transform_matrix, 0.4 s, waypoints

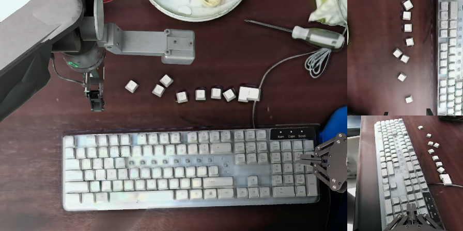R 277 -136 75, 17 77 -61, 98 -21 1, 0. L 417 194 87, 0 -1 -100, -100 1 0, 70. Camera 165 80 985, 21 -1 -98, -3 -100 0
right matrix: 0.124 0.978 0.171 0.277 0.599 -0.211 0.772 -0.136 0.791 0.007 -0.612 0.075; gripper: 0.000
left matrix: -0.007 -1.000 -0.002 0.417 -1.000 0.007 -0.006 0.194 0.006 0.002 -1.000 0.087; gripper: 0.070

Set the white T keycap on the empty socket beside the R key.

right matrix: 0.133 0.976 0.174 0.275 0.599 -0.219 0.770 -0.135 0.789 0.002 -0.614 0.064
left matrix: 0.039 -0.999 -0.002 0.415 -0.999 -0.039 -0.005 0.198 0.005 0.002 -1.000 0.078; gripper: 0.054
